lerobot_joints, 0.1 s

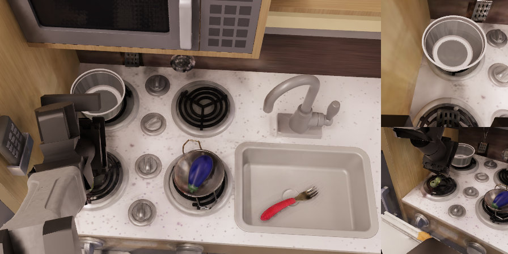R joints 14 98 49 0 7 7, 383 84 46, 67 5 -74, 8 -100 0, 30. Camera 18 -122 870, 47 2 -88, 4 -100 0
{"j1.pos": 14.5, "j2.pos": 97.9, "j3.pos": 49.3, "j4.pos": 0.1, "j5.pos": 6.8, "j6.pos": 7.4, "grip.pos": 41}

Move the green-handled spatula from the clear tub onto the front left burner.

{"j1.pos": 14.8, "j2.pos": 98.8, "j3.pos": 48.3, "j4.pos": 1.0, "j5.pos": 6.8, "j6.pos": 7.3, "grip.pos": 27}
